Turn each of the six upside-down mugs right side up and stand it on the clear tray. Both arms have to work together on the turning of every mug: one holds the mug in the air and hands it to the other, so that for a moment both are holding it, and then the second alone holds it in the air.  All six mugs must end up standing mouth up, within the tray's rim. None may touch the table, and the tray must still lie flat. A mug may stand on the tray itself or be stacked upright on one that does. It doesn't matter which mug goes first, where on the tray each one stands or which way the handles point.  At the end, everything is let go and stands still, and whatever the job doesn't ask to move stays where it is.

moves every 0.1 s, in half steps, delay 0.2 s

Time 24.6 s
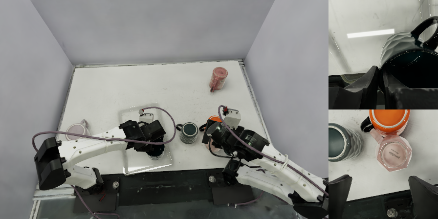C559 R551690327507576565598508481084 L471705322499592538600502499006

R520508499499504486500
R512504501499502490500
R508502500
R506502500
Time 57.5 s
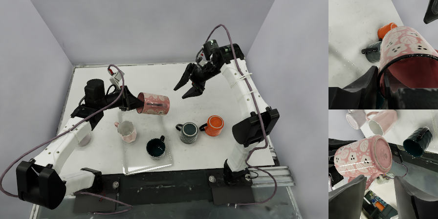C559 R508659363435576501574563475040 L469666356581538545558433454008

R521606475504450458500 L464478432502512538493
R521604475504450456500 L466478430502512538493
R523602475502450456500 L468480426500512538493
R525602475502450454500 L468480424500512538493
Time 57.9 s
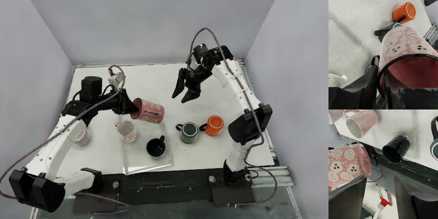C559 R507667362446584498584554500040 L464666349572556542570447451008

R529600476500450454500 L468478426500512538493
R531600474500448454500 L466478428500510538493
R531598476500448454500 L466480430500510538493
R533596476501448452500 L464486432500508538493
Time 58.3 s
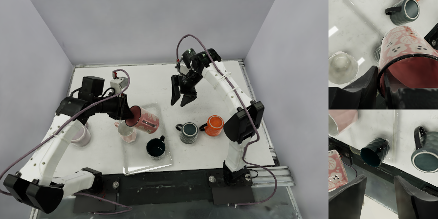C559 R506676360458591495588541525040 L460666341560571537576463447008

R531594478503448452500 L462494434498508538493
R533592480504448454500 L461504436498506538493
R533590484504448456500 L461508438498506536493
R535574490500462462500 L469504452501502526493
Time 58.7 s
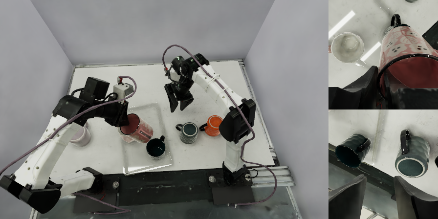C559 R506685358473596494584526548040 L456668332545583532578480442008

R532568492500464464500 L472504460501500522493
R534564492500466466500 L476502469503498520493
R533564488498466466500 L480504471503500520493
R531556486496474468500 L481502475501498514493
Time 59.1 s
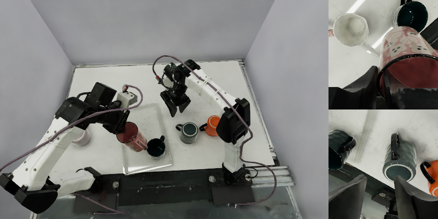C559 R506689358481598497577517561040 L453670328535589530578490439008

R531548488496476470500 L481504479499496512493
R533548488496476470500 L483508483499494510493
R535550486494474468500 L485510481497494510493
R533548486494474468500 L487514479497494510493
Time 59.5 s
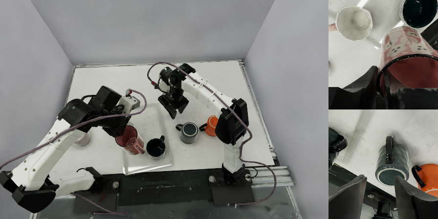C559 R505692358486599500571510570040 L451671326528591531577498436008

R533546486494476468500 L485518481496494508493
R535546486494478468500 L485520481494492508493
R537542486492484470500 L487516483494492504493
R537540486489488473500 L489510485496492502493
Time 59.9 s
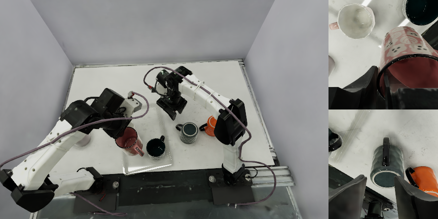C559 R505694358491600503563504578040 L451673325524592531576502435008

R535536486487492475500 L491508485494492500493
R535536486487494475500 L491508485494492500493
R535534484487496475500 L491508485494492500493
R533534484487496477500 L491508485494492500493
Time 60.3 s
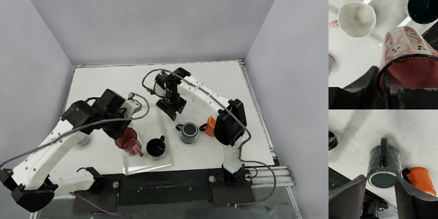C559 R505694358492600503561503579040 L451673325524592531576503435008

R533534484487496477500 L491508485494492500493
R533534484485496477500 L491508485494492500493
R533534484485496477500 L491508485494492500493
R533534484485496477500 L493506486496492500493
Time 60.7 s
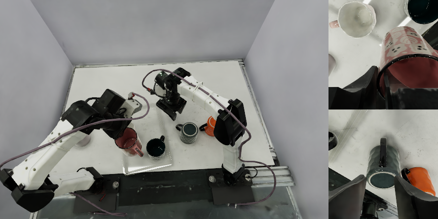C559 R505694358492600504561502579040 L451673325523592531576502435008

R533534484485496477500 L493502488498494500493
R533532484485496477500 L494498492
R533532484487496477500 L496496494
R533528482487498477500 L498498496
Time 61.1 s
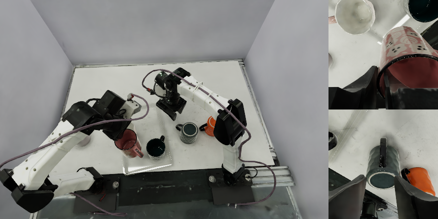C559 R505695358492600503560502580040 L450674324522593530578501438008

R533520482489498481500 L498498496
R531518482489498481500 L498498496
R529518482489498481500 L498498496
R529518482489498481500 L498498496
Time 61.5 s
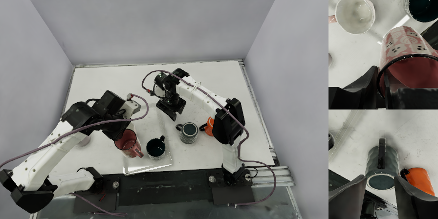C559 R506697358494600502560502580040 L450674324522593530578502438008

R529518482489498483500 L498498496
R529518480489498483500
R529518480489498483500
R529516482489498483500
R527514481489498483500
R527514481489498483500
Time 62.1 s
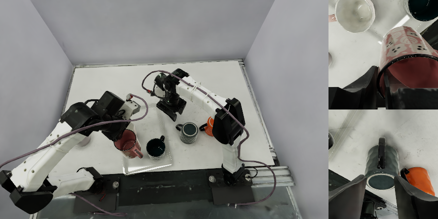C559 R506697358495600502560502580040 L449674323522593530578502438008

R527514483489498483500
R529532480489498481500 L506522500498496502493
R529548478489498479500 L510544499496492504493
R529572478489496477500 L510570501496488506493
R525582483491496477500 L512582509498486504493
R521578489493496482500 L511570517502486500493
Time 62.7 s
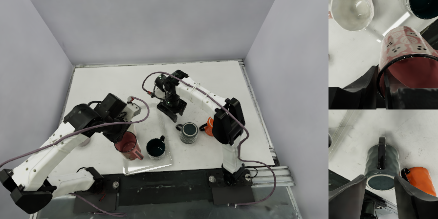C559 R507701356498600500560502580040 L449680321518595526579502439008

R520582493495498484500 L513568521506490496493
R523584491495498486500 L515568521510494493493
R525578489497498488500 L515564519510498493493
R527580487497498488500 L513566519510500493493
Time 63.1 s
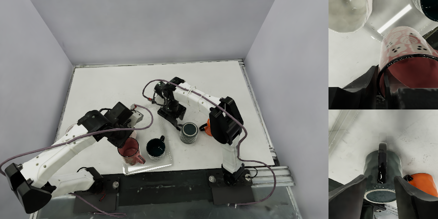C559 R508711356501600499559501581040 L449694321513596525583503444008

R527580485497498488500 L517566521508500492493
R527570487497498488500 L517558521510500493493
R525558489497498490500 L515544521508500492493
R523540491497498490460 L517520521508500492514
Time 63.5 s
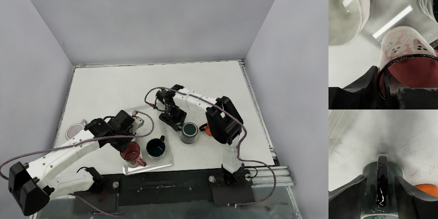C559 R510721354501600499559500581040 L448707320513596525583503444008

R523528491495498488460 L517504521508500492513
R523520489495498488476 L513500517506500494512
R523518489493498488488 L505502510
R523518489493498488487 L502504504
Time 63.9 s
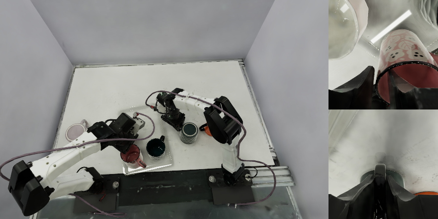C559 R510723354500600500559500581014 L450708322516595528583502444020

R523518489493498488487 L502504504
R523518489493498488490 L502504504
R523504487493498488490 L500496506
R525490487493498488490 L500486506
R525456485493500490490 L502466506502500500500
R525422487494500492490 L502444506502500498500
R521378489496502504490 L503428512503496488500
R519342491497506516490 L501422512501494480500
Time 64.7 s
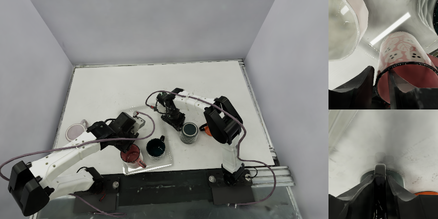C559 R510722354501600499559500581014 L451704323518594530583502444020

R517334491497506526490 L499438512497494474500
R517334489496508532490 L501452514494494470500
R515352485494508532490 L507466514492498470500
R513396475491504522490 L508478508493502478500
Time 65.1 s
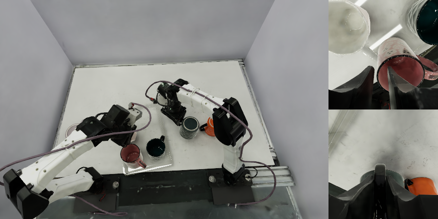C559 R509704357491600502560504580014 L453694327529590534586492449020

R505404478490504528490 L517474523498504470510
R497398484492504538490 L524470537502502462510
R495402488494504538490 L522472541504502464507
R490394499500508546490 L527468550506502458510
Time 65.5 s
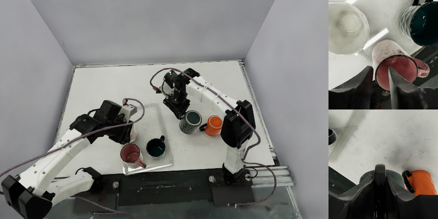C559 R509694357480598499561513578014 L453691329539587531586478454029

R480396499501506552490 L533470554506504454509
R472396502501506560490 L537468564505502446516
R465392512502508566490 L536470570505502442510
R459386518506508570490 L538474566505504440516
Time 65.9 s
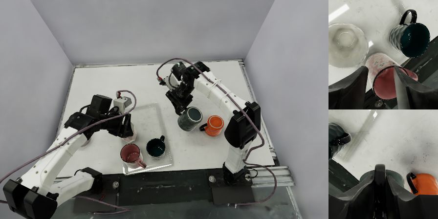C559 R508684360460592500561527574014 L456686338556574537581460457044

R455382520506508572490 L539474562503504438510
R451380517506508574490 L539468562503504436507
R451380515504508576490 L537464564504504434500
R451382515504506576490 L534460566502504434500
